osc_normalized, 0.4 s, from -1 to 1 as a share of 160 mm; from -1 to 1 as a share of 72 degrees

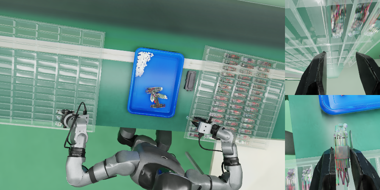R 215 -148 82, -5 62 -78, 99 10 2, 19. L 1 456 70, -21 55 -81, -97 -25 8, 38. Camera 341 302 991, -12 -17 -98, 39 -91 11

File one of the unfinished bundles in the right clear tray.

[-0.011, -0.165, -0.090, 0.009, 0.028, 0.031, 1.00, 0.000, 0.000, 0.000, 0.000, 0.000, 0.000, 0.05]
